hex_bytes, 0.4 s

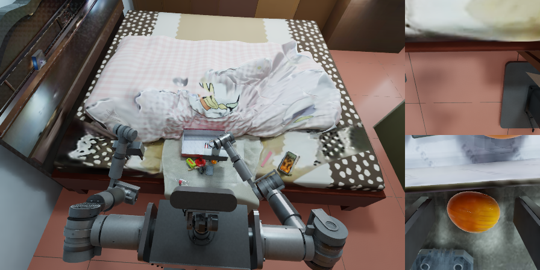R 99 1241 637, 1 98 18, 100 0 -9, 47. L -383 1140 596, 2 100 1, 100 -2 -6, 80. Camera 1263, 2 83 56, 100 -2 0

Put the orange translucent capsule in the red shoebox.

7EA7FC8508067E6809C28800800800800800800004
